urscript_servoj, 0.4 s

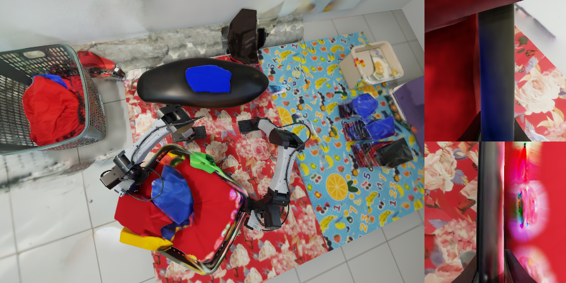R joints 161 122 106 -48 19 13, -470 1 323, -29 44 -85, 62 76 19, 16. L joints 121 94 74 -55 -14 -15, -217 491 322, -33 8 -94, 64 75 -16, 16. Camera -214 241 1160, 15 -16 -98, -17 -98 13
servoj([2.8186, 2.1223, 1.8485, -0.8357, 0.3317, 0.2254]) # right
rq_move(214) # right
servoj([2.1164, 1.6443, 1.2900, -0.9657, -0.2446, -0.2562]) # left
rq_move(215) # left

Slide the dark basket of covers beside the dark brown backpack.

servoj([2.8304, 2.0546, 1.8426, -0.8398, 0.3301, 0.2191]) # right
rq_move(255) # right
servoj([2.1510, 1.6742, 1.3791, -0.9287, -0.2534, -0.2305]) # left
rq_move(255) # left
